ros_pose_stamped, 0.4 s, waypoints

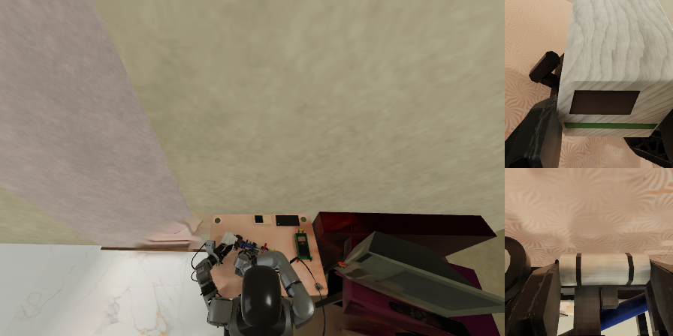R 271 51 28, 46 -19 -87, 38 92 0, 54. L 300 164 77, 76 -58 -30, -28 -70 65, 56. Camera -55 50 1145, 64 0 -77, 2 -100 2
right_pose: {position: {x: 0.2713, y: 0.0515, z: 0.0285}, orientation: {x: 0.188, y: 0.948, z: -0.048, w: 0.253}}
right_gripper: {position: 0.0541}
left_pose: {position: {x: 0.3001, y: 0.1640, z: 0.0766}, orientation: {x: 0.806, y: 0.041, z: 0.450, w: 0.383}}
left_gripper: {position: 0.0560}

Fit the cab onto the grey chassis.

right_pose: {position: {x: 0.2713, y: 0.0514, z: 0.0285}, orientation: {x: 0.189, y: 0.948, z: -0.048, w: 0.253}}
right_gripper: {position: 0.0130}
left_pose: {position: {x: 0.3128, y: 0.1602, z: 0.0758}, orientation: {x: 0.806, y: 0.041, z: 0.451, w: 0.381}}
left_gripper: {position: 0.0153}
